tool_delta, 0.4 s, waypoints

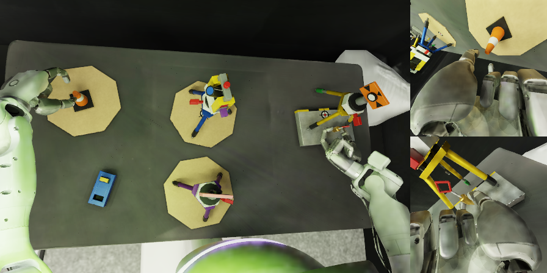R 587 787 172, 1 3 100, 99 -16 0, 14, tips -47 -80 195, -45 -100 195, -29 -73 101, -9 -77 96, 11 -85 87. L -224 750 236, 44 88 19, -39 0 92, 42, tips -48 71 197, -47 121 197, -23 80 98, -2 81 92, 15 86 84. Camera 857, 19 97 16, 98 -19 0

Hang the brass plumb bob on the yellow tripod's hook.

R497505515499501503492t500500500i500500500 L500500500500500500502t500500500i500500500r500500500
